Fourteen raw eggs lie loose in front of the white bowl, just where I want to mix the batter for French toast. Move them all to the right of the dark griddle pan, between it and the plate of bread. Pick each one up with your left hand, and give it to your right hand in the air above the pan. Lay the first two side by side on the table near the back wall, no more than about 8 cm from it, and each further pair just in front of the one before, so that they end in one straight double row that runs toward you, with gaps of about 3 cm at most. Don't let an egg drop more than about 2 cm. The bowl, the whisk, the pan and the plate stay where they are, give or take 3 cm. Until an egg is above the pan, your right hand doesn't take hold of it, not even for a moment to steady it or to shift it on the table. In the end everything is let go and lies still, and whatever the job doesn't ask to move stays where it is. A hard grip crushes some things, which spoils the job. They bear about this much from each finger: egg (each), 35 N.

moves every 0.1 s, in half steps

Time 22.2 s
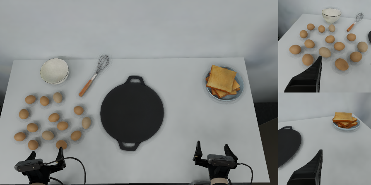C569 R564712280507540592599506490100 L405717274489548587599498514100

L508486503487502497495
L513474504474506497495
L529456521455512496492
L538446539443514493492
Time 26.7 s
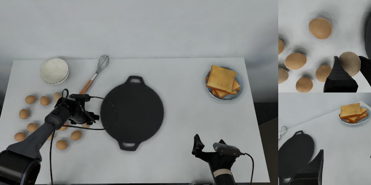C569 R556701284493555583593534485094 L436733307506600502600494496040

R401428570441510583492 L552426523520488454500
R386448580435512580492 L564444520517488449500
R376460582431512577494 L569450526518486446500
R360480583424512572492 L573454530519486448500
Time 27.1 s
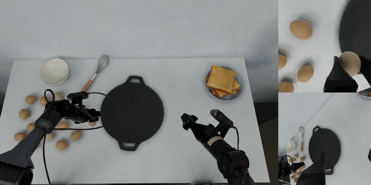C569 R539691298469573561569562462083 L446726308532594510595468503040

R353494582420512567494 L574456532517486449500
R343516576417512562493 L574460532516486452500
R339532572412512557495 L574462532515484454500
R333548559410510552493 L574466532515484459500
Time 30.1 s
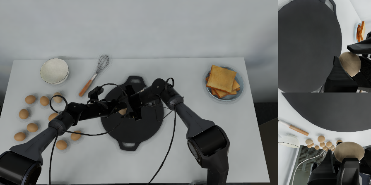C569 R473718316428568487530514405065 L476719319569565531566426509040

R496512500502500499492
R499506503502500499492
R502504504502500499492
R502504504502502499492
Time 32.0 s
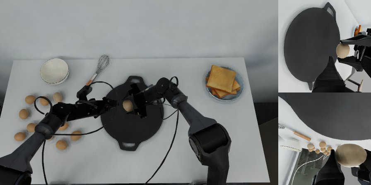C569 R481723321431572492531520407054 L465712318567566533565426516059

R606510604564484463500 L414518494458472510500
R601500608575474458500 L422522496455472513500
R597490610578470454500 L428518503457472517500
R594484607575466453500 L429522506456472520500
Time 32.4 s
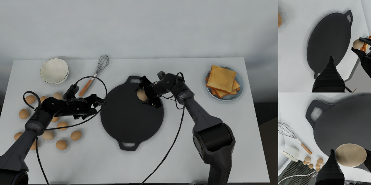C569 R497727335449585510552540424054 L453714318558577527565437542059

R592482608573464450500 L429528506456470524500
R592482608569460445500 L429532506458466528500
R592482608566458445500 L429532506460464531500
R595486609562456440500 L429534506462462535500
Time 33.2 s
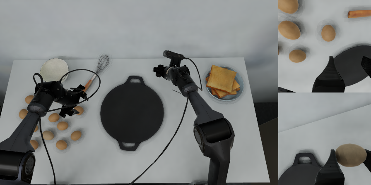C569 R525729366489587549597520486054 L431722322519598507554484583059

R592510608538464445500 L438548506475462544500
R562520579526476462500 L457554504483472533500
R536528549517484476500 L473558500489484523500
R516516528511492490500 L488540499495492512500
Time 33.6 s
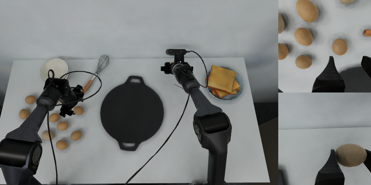C569 R536735376499582557600501500054 L425729322502600498543501590059

R505498520509496496500 L496524500496496506500
R504488516508498498500 L496514502
R503486514506500499500 L498512501
R503486514507500501500 L499510503
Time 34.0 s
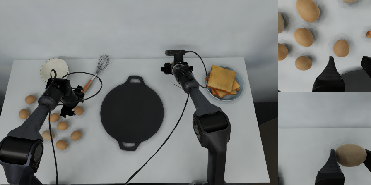C569 R536736376500582557600499502054 L424731322501600497542502591059

R503486514507500501500 L499508503
R502486513507500501500 L499506503
R503488510 L499504503
R501492506
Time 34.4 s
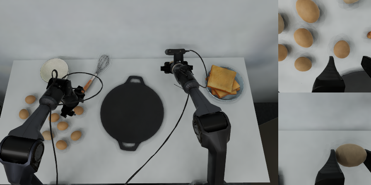C569 R535735377499581559600499502054 L424732322500600497542503591059

R499494503
R501496502
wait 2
R503504501
R504510500
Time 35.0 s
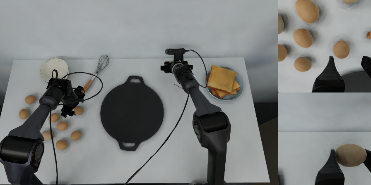C569 R535735378499580560600499502054 L424732322500600497542503591059

R507516501
R509520500
R510528497
R508532494
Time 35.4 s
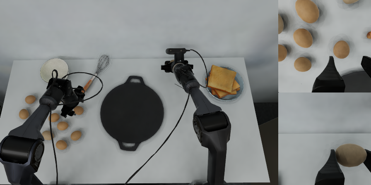C569 R536735379499579561600500502054 L424732322500600497542503591059

R505532493
R505532493
R504530491
R504528491
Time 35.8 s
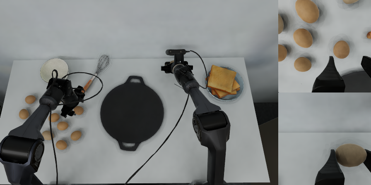C569 R536737379499579561600500502054 L424732322500600497542503591059

R504528491
R504528491
R504530491
R504530491
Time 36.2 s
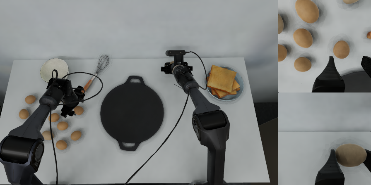C569 R536739379499579561600500502054 L424732322500600497542503591059

R504530491
R504528491
R504528491
R504528491
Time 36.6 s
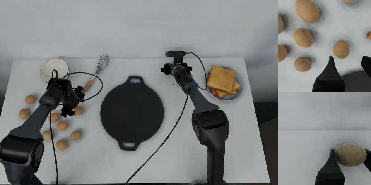C569 R536741379499579561600500502054 L424732322500600497542503591059

R504530491
R506530490
R506530490
R504530491
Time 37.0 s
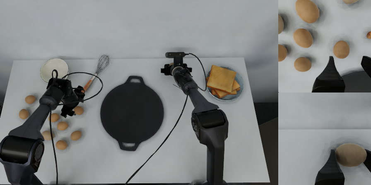C569 R536743379499579561600500502054 L424732322500600497542503591059

R504530491
R504530491
R505532488495500498500
R504538487492500497500
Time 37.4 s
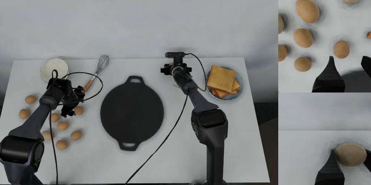C569 R536743380498578563600500503054 L424732322500600497542503591059

R506540486492500497500
R507540483490500498500
R507540483490502498500
R506540481490502498500
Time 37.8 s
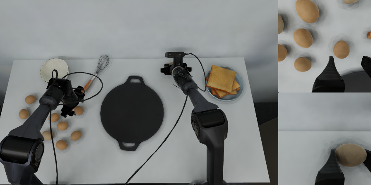C569 R536743381498577563600500503054 L424732322500600497542503591059

R506540481490502498500
R508540480489502496500
R500500500500500500500
R500500500
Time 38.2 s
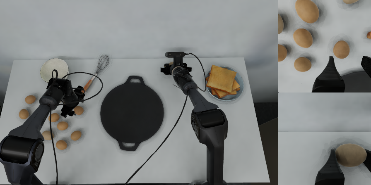C569 R536743381498577564600501502054 L424732322500600497542503591059

hold
hold
L496520500
L494538501
L494554501
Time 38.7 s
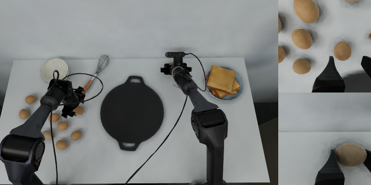C569 R536743381498577564600501502054 L424735322500600497542503591059

L495558503
L497548504502498499495
L497538504502498499495
R501502497500500500514 L496522502502500499492
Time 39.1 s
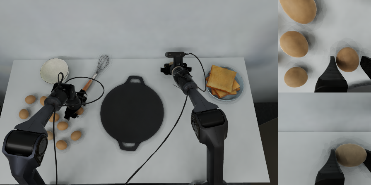C569 R536743381498577564600501503057 L424743322500600497542503591053

R499502498500500500509 L496512502502500499492
L496504502502500499492
R500492504 L498502501500498500492
R500490504 L497502499500498500492
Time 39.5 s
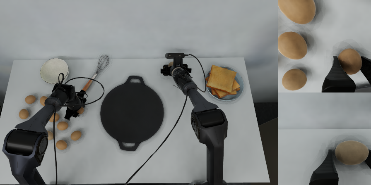C569 R536745380498578563600500503064 L424744322500600497542502591042

R498490505 L497502499500500500492
R498492505 L497502499500500500492
R500492504 L498500501500500500495
R500492504 L498502501500500500495
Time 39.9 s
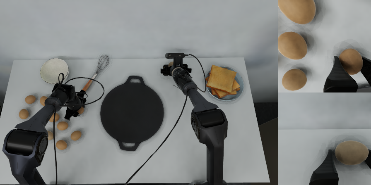C569 R536745380498578563600500502064 L424744322500600497542502591040

R499460503 L497468499500500500506
R499426503 L498436501
R476392470497506513500 L516412501512508487500
R453370436494514528500 L534398501521518479500
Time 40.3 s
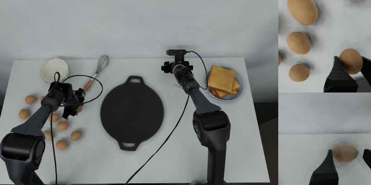C569 R536734379497577563600503500064 L424736322502600501544499590040

R430384405481528547500 L556414501526528467500
R413412385470538562500 L571434494525534461500
R412442378459544570500 L578452495526538458500
R415458379453546571500 L582460499528540457500
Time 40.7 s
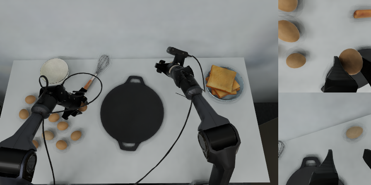C569 R523718363484582555592532478064 L434727321523597510557478580040

R417464383448544571500 L584464503531540460500
R418466385445542570500 L584464503535538462500
R416468386440538568500 L581466502537536466500
R414470386436536565500 L581468502538534468500
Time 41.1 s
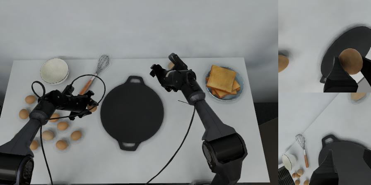C569 R513712349467585540570551450064 L444724320543589516564458564040

R410474386430530562500 L582470504539532471500
R407476386428528561500 L586470502541530475500
R399482383423522556500 L588470501543530479500
R396484382419518552500 L589472500542530481500
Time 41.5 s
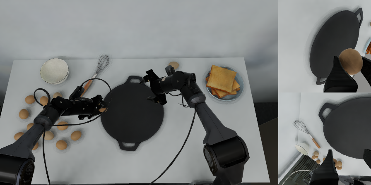C569 R498708332443581515539543418064 L458722319559577525566436540040

R396498395423510543500 L592472501544530485500
R401514409426504535500 L596472499543528487500
R418532434445500523500 L587476499536524491500
R434534457462498514500 L578480499526520494500
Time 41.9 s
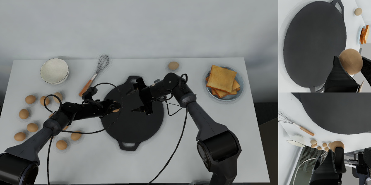C569 R485710321431572494529520407064 L470720319566568530567427517040

R459518476482498509500 L551484499515514495500
R477506485490498507500 L531486500509508496500
R487498491494500505500 L518484504506502495500
R489498492496500504500 L514484506504502496500
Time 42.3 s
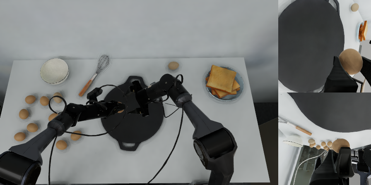C569 R481713319429570489529515406064 L474720318568567530567427510040

R491500491 L513484504
R491500491 L513486503
R493500490 L511486504
R496502493 L508488503
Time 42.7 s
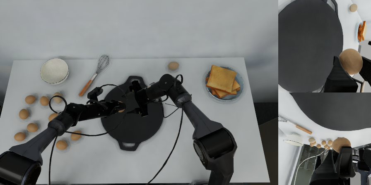C569 R480712318428568489528515405064 L475719319569566531567426509040

R499504494 L507492501
R500504496 L505494497
R500504496 L504496498
hold
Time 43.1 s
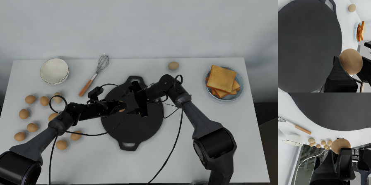C569 R480712318428568489529515405064 L476719319569565531566425509040

hold
hold
hold
hold
R487504502
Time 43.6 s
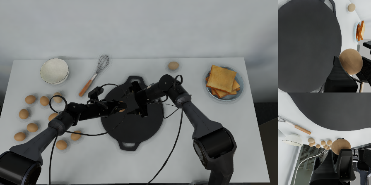C569 R480713318428568489529515405064 L476718319570565531566425509040

R476510505
R467516505
R466518508
R469516509503504501495
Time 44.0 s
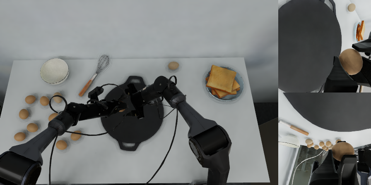C569 R475716317428568486531513406063 L476718319570565531566425509040

R471516510503504501495
R479508508503502501492
R487502506503502501492
R494496505503502501492
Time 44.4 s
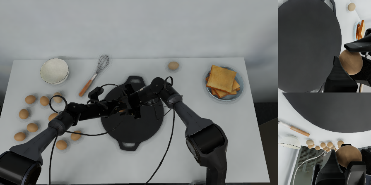C569 R473718317428568487529513405052 L476718318570565530566425509040

R496496504502500499492
R496496502502500499492
R496498500500500500492
R497498499500498500492
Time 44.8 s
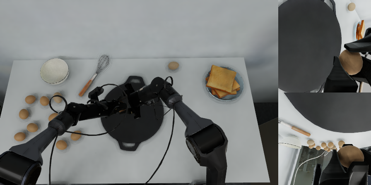C569 R473718318428568488529514405047 L476718318570565530566425509040

R497498499502498499495
R497498499502500499506
L498500501501498502519
L498500501501498502519
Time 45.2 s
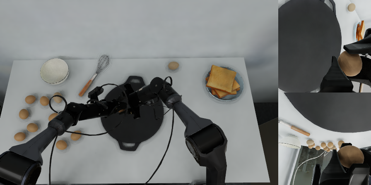C569 R472718317428568487530514406047 L476718319570565531566425509052

L500500500500500500512
R506498508
R507498510 L503502496
R506498508 L501502497
R505498506 L503502496
R519508511 L479482486
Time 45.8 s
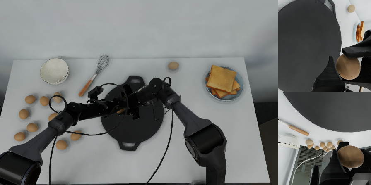C569 R472719317428568487530514406047 L476718319569565531566425509059

R534516519 L456462475
R566518543513504494500 L426466459505506511500
R589516563524504490500 L403482448509510522500
R615512583547494477500 L401506445513522536500
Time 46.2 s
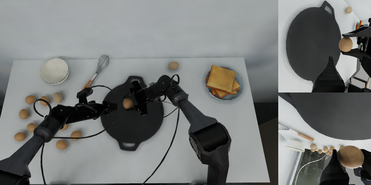C569 R480721322430571492528517405047 L467712315568566533569428504059

R629506597566484467500 L405518445514532542500
R631500600576474460500 L414526449513538547500
R624494601578468454500 L419528451511542548500
R619492599576464451500 L425528453509542549500
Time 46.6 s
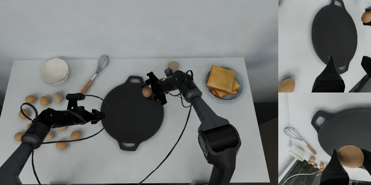C569 R503723339447583514547543423047 L451714307554580527584449481059

R616490598572460446500 L427528456506544548500
R614488599567456442500 L428528460504544549500
R614488599565456438500 L429526462502544548500
R617492600559454435500 L429526466502544548500
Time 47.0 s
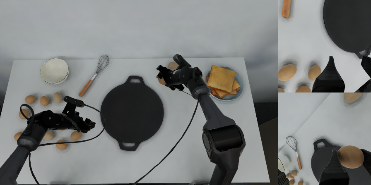C569 R522722354467588535576547454047 L440718301537591518587473458059

R620500601555454432500 L430526468499544547500
R627506606549454428500 L430528468495544547500
R631508609546454426500 L430530468490544547500
R622516605536460433500 L437538469485542546500
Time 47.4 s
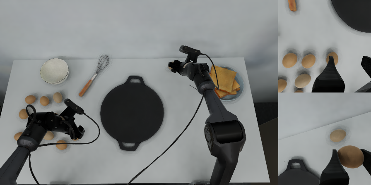C569 R542724370489585552596522485047 L429722296516598510579493439059

R611524597528464439500 L443548470479540544500
R571536565517476458500 L461552479480530532500
R539546538510484475500 L478554487485520519500
R514532520507490487500 L489538492491510509500
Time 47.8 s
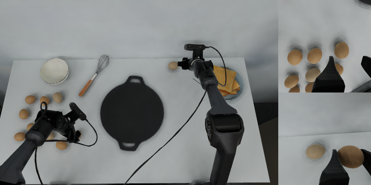C569 R554730379500582558600502497047 L423729293501600499569499427059

R500514513505492493500 L495524494496504504500
R499502507504494496500 L497514495
R498500505 L497512495
R498500505 L497512495
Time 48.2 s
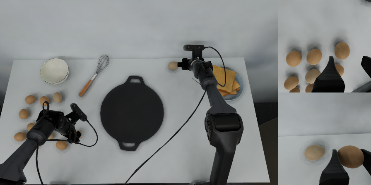C569 R554731379500581558600501499047 L423730293500600499568499427059

R498502505 L497512495
R500502504 L498510496
L499506498
hold
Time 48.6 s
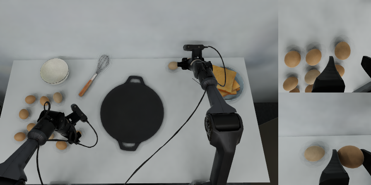C569 R554731380500580559600500500047 L423731293499600498567499426059

hold
hold
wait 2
R496518502 L501520497
R494538505 L503540496
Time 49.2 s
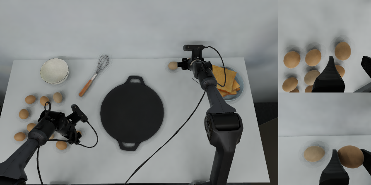C569 R554732380500580560600499501047 L423733292499600498567499426059

R496554504 L503554496
R494560501 L504556498
R495550498 L503546501502500499495
R496540500 L502538504502500499495
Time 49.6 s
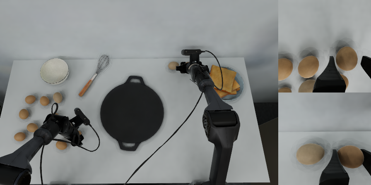C569 R554741381500581559600499501047 L423741291499600497567499426056

R494520501501502502514 L502522504502500499492
R494508501501502502509 L501510502500500500492
R496508496 L501502502500500500492
R496508496 L500500500500500500492
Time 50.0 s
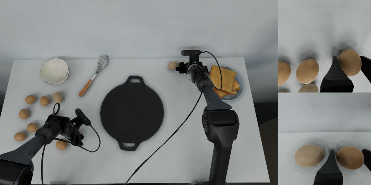C569 R554742381500580560600499501056 L423744292499600498567499426045

R496508496 L501498502500500500492
R496506496 L501498502499500498492
R496506496 L501498502499500498492
R496504497 L500498500500500500495
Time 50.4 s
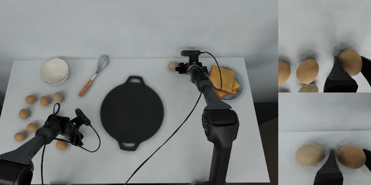C569 R554743381500580560600499500056 L423744292499600498567499426041

L501498502500500500495
R500468500 L501466502502498499506
R500434500 L501434502
R470396470499504512500 L516412510514492488500
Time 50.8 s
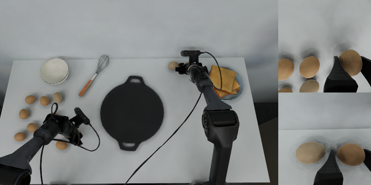C569 R554741379501582558600499500056 L424738292500600499567500426041

R439364445501510524500 L530408516523484479500
R406370415492524547500 L549424522524472468500
R389394394480536564500 L562438530520464459500
R388424388468544574500 L569452535513458453500
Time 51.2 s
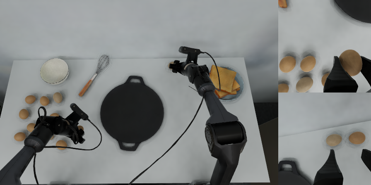C569 R540721367489583555597522487056 L431728295515598510576495435041

R390438387462546575500 L572460540507456452500
R393446393456546573500 L574464546504454451500
R394448394452544573500 L573466548502454450500
R393452397445542570505 L573472548498452452500
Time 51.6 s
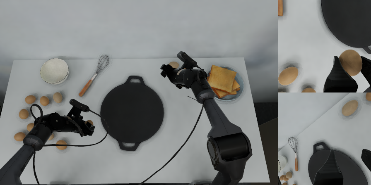C569 R525714352471586542578547459056 L442724299534593515584477452041

R392454395442538567505 L572476547494452452500
R387460395436534564505 L573478548492454453500
R384462393432530561500 L576478549489454452500
R378470391425526555500 L581478551487456453500
